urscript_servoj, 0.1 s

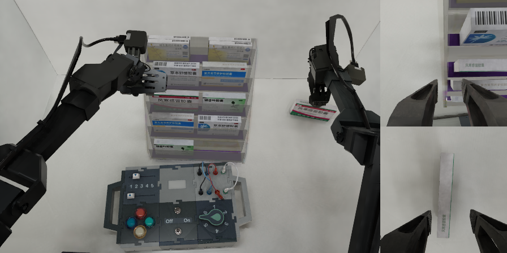R joints -4 48 -34 -18 75 100, 554 -379 116, -1 -27 -96, -99 14 -3, 46. L joints -21 10 4 10 51 -22, 468 150 259, 43 -1 -90, -7 -100 -2, 27. Camera 14 7 862, 49 2 -87, 3 -100 0
servoj([-0.0686, 0.8438, -0.5955, -0.3072, 1.3161, 1.7533]) # right
rq_move(80) # right
servoj([-0.3676, 0.1713, 0.0706, 0.1745, 0.8974, -0.3774]) # left
rq_move(154) # left

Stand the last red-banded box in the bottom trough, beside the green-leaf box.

servoj([-0.0771, 0.8717, -0.6604, -0.2871, 1.3600, 1.7769]) # right
rq_move(73) # right
servoj([-0.3661, 0.1790, 0.0473, 0.1889, 0.8991, -0.4336]) # left
rq_move(156) # left
